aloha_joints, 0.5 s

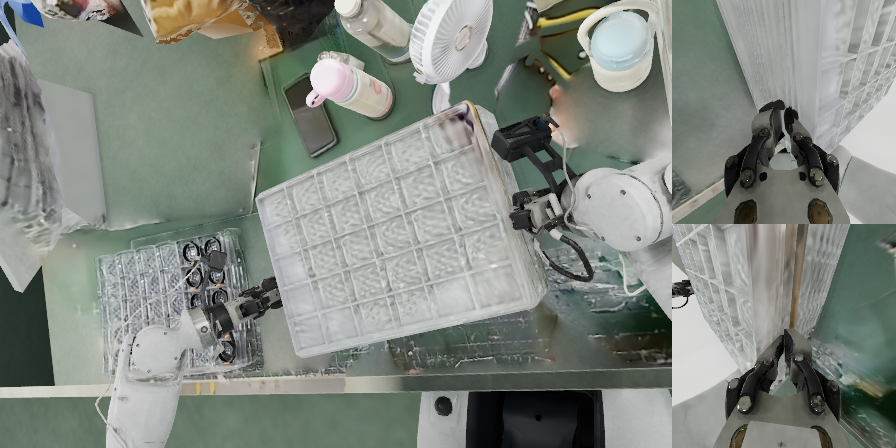R joints -28 -56 27 -75 8 5 67, 455 -56 149, -3 67 -74, 36 -68 -64, 0. L joints 116 -33 -105 -99 -10 -6 -56, 312 376 118, 37 -56 -74, 11 -77 63, 0. Camera 447 -201 945, -1 49 -87, 0 -87 -49
[2.021, -0.575, -1.841, -1.735, -0.177, -0.106, -0.986, 0.00, -0.496, -0.975, 0.477, -1.317, 0.146, 0.084, 1.174, 0.00]

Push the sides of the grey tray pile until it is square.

[2.040, -0.590, -1.892, -1.704, -0.179, -0.139, -1.026, 0.00, -0.486, -0.956, 0.483, -1.297, 0.155, 0.057, 1.194, 0.00]
